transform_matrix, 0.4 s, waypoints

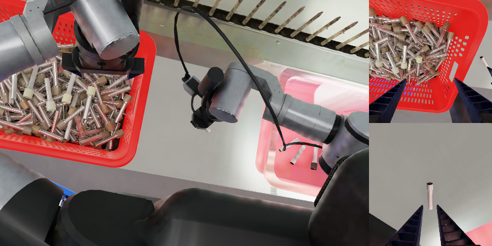R 294 -15 60, 0 1 -100, 77 -63 -1, 29. L 307 276 237, 1 0 -100, 18 -98 0, 100. Camera 98 208 966, 18 -18 -97, 16 -96 21
right matrix: 0.634 0.773 -0.005 0.294 0.773 -0.634 0.006 -0.015 0.002 -0.007 -1.000 0.060; gripper: 0.029
left matrix: 0.984 0.176 0.005 0.307 0.176 -0.984 0.003 0.276 0.006 -0.003 -1.000 0.237; gripper: 0.100

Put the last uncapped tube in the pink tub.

right matrix: 0.636 0.772 -0.006 0.292 0.772 -0.636 0.000 -0.018 -0.004 -0.005 -1.000 0.019; gripper: 0.030
